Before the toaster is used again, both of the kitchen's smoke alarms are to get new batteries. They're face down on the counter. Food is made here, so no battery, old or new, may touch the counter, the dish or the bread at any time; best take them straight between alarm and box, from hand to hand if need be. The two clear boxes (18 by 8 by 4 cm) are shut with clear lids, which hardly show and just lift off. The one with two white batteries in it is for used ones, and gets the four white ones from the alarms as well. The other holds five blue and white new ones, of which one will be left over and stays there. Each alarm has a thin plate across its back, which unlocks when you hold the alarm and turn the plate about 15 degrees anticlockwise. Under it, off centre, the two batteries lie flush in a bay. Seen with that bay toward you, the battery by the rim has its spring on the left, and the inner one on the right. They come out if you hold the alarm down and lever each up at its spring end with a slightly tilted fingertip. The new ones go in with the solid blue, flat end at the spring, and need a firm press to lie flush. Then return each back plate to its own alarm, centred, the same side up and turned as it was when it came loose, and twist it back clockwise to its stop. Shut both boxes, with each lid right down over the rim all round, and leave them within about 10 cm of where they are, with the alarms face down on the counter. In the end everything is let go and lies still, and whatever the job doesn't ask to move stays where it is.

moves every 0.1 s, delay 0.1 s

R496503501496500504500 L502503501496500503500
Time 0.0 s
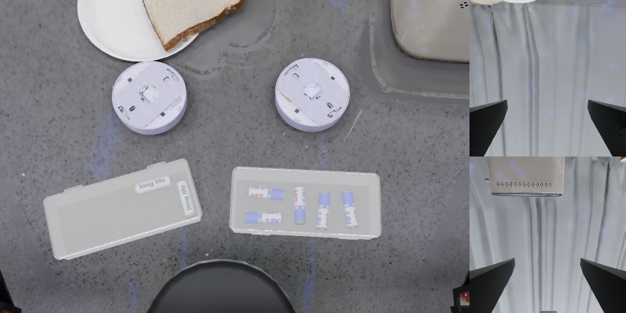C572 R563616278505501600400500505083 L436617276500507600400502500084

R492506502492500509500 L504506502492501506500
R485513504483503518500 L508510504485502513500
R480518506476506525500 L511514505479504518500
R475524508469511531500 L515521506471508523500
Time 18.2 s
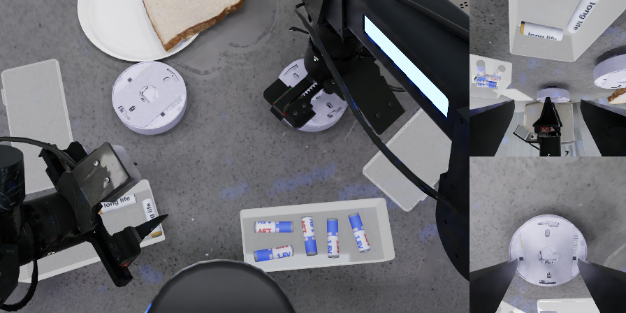C572 R524671328500600499574501567076 L474659290567561542446501584069

R500504501500499500469
R500503500500499500482
R500503500500499500492
R500503500500499500492
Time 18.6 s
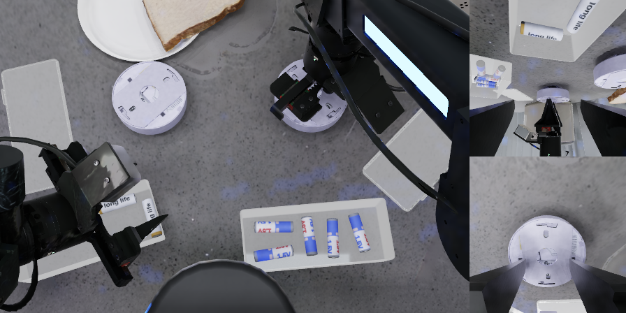C572 R524671328499600500573501568054 L474659290567561542446501584069

R500503500500500500492
R500503500
R501503499
R500502500
R500502500
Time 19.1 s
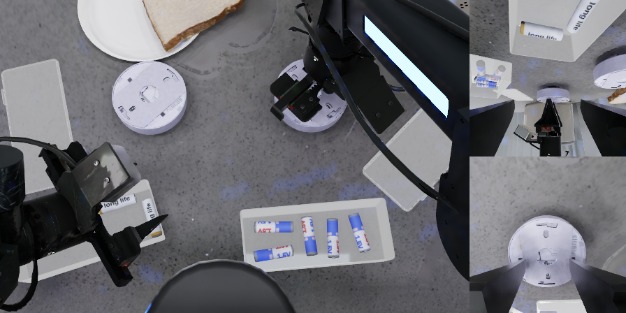C572 R524671328499600500573501568054 L474659290567561542446501584069

R500502499
R500502499
R500502500
R500502500
R500502499
R500502500
R500502500
R500502500
R500502499
R500502499
R500502500
R500502500
R500502499
R500497499
R500492499
R500488499
R500484499
R496485497500495500490
R492487496501491500490
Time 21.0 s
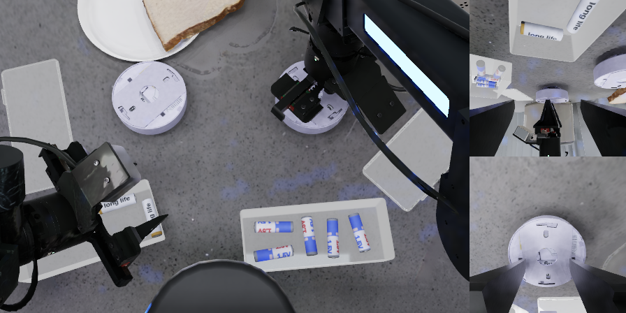C572 R524670327500600498573501569054 L474659290567561542446501584069

R483488490501480500490
R476488487502472501490
R467488482502462501490
R462489479502455501490
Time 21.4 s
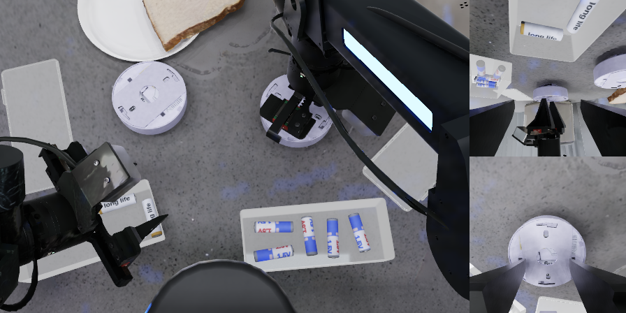C572 R517670321501600497552502586054 L474659290567561542446501584069

R460489477502451501490
R460489477502451501490
R466489481503457501490
R471489484503463501490
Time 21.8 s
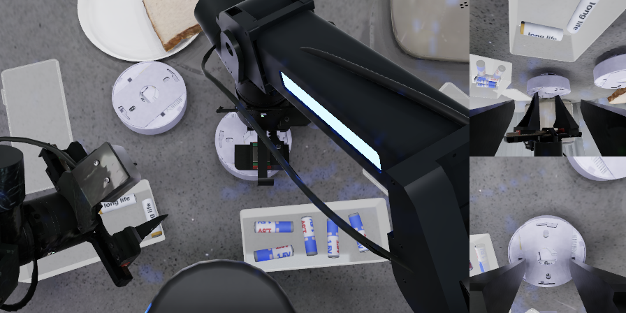C572 R502670310501600497494503600054 L474659290567561542446501584069

R480490491503474501490 L505500503503502498500
R486490496502482501490 L511500506505505496500
R494491501502491501490 L522505513512509490500
R497493503502496501490 L531509518517511486500
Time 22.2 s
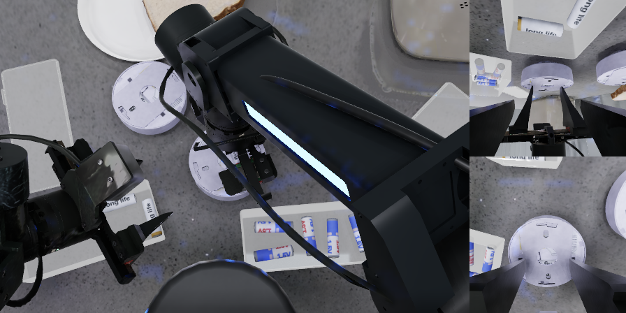C572 R495670305501600497463503593054 L476660292571556542450499586069

R498495503 L533514517514508489504
R498497503 L531516516509504494500
R499498503 L523513512504501497500
R498499503 L515509508
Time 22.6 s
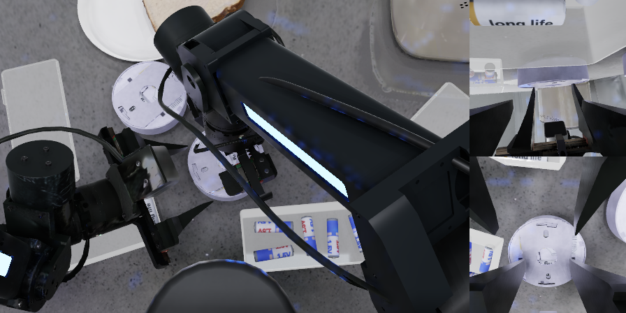C572 R495671305501600498461502592054 L488667298581542541459492591072

R499499503 L507504505
R499500503 L502503502
R498500503 L499503501
R498500503 L499503500
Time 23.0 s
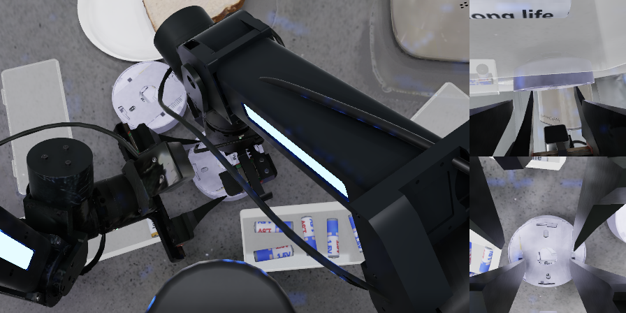C572 R495671305501600498461502592054 L491668299582540541459491591072

R499500503 L499503500
R498500503 L499503500
R498500503 L499503499
R499500503 L499502499
R498500503
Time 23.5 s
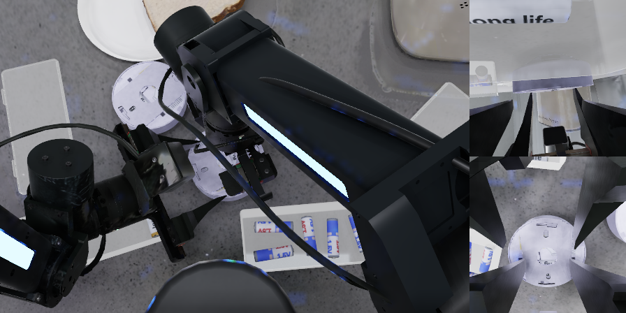C572 R495671305501600498461502592054 L491668299581541542458491590072

R498500503
R498500503
R498500503
R498500503
R498500503
R498500503
R499500502 L505503500500500500512
L511506500500500500512
R499500501 L509505501500500500506
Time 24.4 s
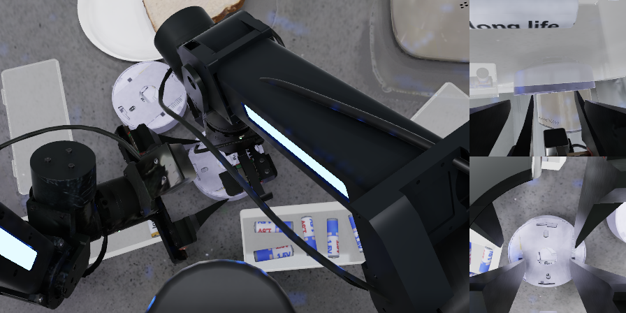C572 R495671305500600498461502592054 L492670299581541542458491590080

L504503502
L500502504
L500501504
L499500504
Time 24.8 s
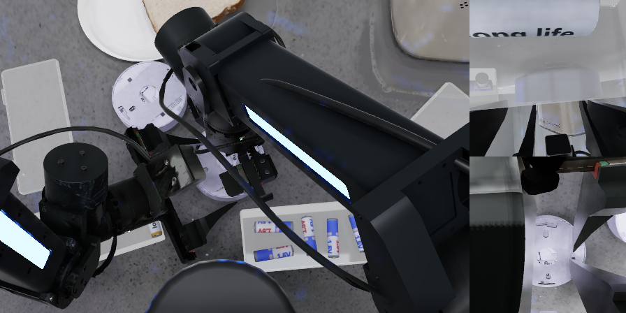C572 R495671305500600498461501592054 L494671300581541542458491590083

L498500504
L498503502
L499506500
L501505499
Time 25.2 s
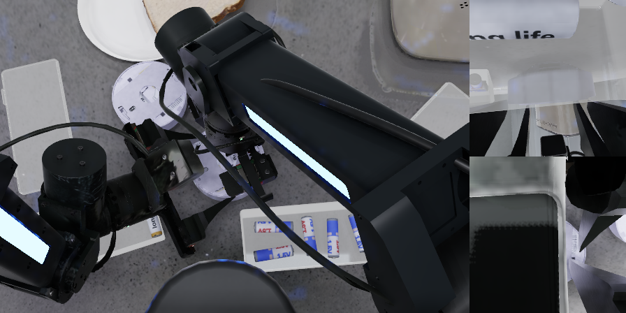C572 R495671305500600498461501592054 L493672301580541543457492590083

L501502500
L501502498500501500491
L501502497499501500491
L500503498499500500486
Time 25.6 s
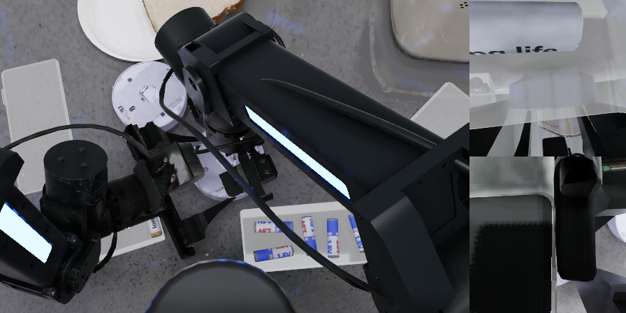C572 R495671305500600498461501592054 L493672301581540542458491590078

L500503499499499501490
L499504499499499501490
L499504499499499501491
R499500501501500500490 L500503499499499501491
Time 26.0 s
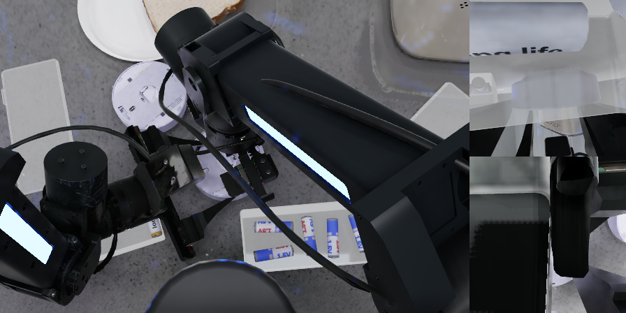C572 R495671305500600498460502592054 L494672300582540542458491590074

R499500502501498500490 L500504500
R499500502501493500490 L500504499
R498500502501489500490 L499503499
R498500502501486500490 L499503500
